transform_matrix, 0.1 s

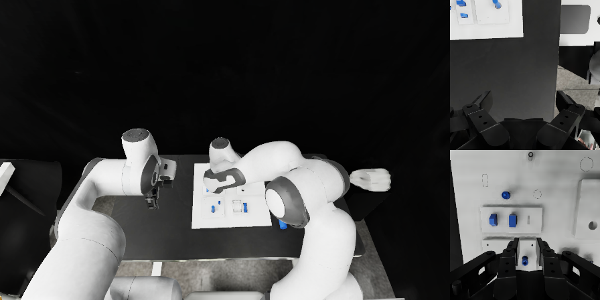R 510 13 93, 3 0 -100, 4 -100 0, 23. L 331 247 307, -2 1 -100, -100 1 2, 85. Camera -111 21 1093, 65 -3 -76, -2 -100 2
right matrix: 0.999 0.037 0.029 0.510 0.037 -0.999 -0.001 0.013 0.029 0.002 -1.000 0.093; gripper: 0.023
left matrix: -0.012 -1.000 -0.015 0.331 -1.000 0.012 0.011 0.247 -0.010 0.016 -1.000 0.307; gripper: 0.085

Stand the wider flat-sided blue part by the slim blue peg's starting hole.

right matrix: 1.000 0.020 0.002 0.527 0.020 -1.000 -0.003 0.032 0.002 0.003 -1.000 0.073
